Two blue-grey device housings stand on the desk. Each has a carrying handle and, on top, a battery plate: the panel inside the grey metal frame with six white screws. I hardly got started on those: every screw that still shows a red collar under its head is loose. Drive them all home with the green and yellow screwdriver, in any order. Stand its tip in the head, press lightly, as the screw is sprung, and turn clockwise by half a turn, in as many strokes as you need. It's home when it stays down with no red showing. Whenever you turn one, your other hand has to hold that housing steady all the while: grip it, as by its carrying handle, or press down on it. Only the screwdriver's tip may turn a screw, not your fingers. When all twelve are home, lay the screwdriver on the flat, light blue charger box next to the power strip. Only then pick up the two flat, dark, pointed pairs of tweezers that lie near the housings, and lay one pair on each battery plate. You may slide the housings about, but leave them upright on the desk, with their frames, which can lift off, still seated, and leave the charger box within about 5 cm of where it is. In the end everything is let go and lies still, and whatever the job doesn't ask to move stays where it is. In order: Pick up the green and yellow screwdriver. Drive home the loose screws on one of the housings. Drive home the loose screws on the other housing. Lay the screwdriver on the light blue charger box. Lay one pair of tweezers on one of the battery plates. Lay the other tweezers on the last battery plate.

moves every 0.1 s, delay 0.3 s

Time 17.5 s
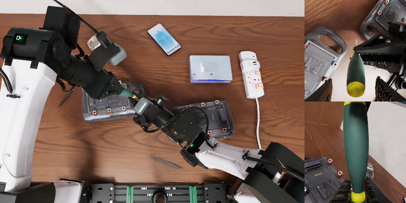C571 R484645307422506562555458572013 L478631306552585508563468429042

L502511496499497502494
L501510496500497502494
L501509497500497502500
L500511497500497502500
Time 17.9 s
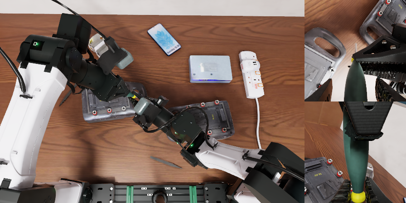C571 R484645307422506562555458572013 L482636307553585507563467430041

L500510497500497502500
L498508497500497502500
L496505497500497503500
L495504497500497503500
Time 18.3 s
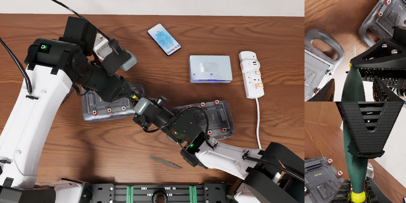C571 R484645307422506562555458572013 L484638307553585507563467430037

L495503497500497503500
L495503497501497502500
L495503497501497502500
L496502498
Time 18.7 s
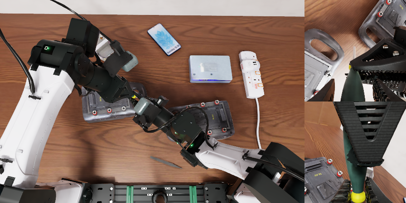C571 R484645307422506562555458572013 L484639307553585507563466430037

L497501499
L498502500
L499502500
hold
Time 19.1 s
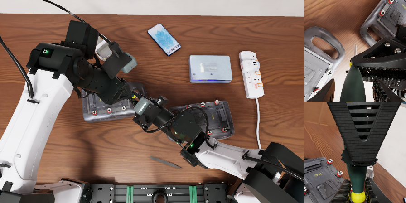C571 R484645307422506562555458573013 L483639306552585508565468431037

hold
hold
L500501499
L500503498
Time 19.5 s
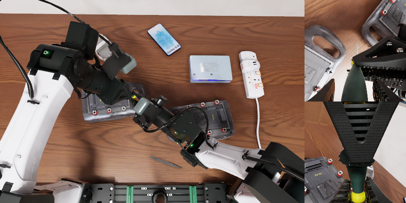C571 R484646307422506562555458573013 L483640306551586509566468432037

L500503499
hold
hold
hold
L500500500500501500463
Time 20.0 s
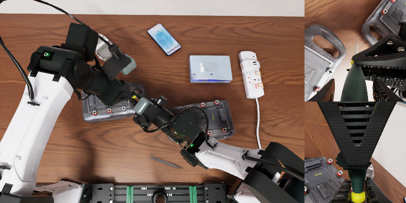C571 R484646307422506562555458573013 L483641306551586509566468432037

L500500500499501500463
L501500499499501500480
L501500500499501500480
L501500500500500500480
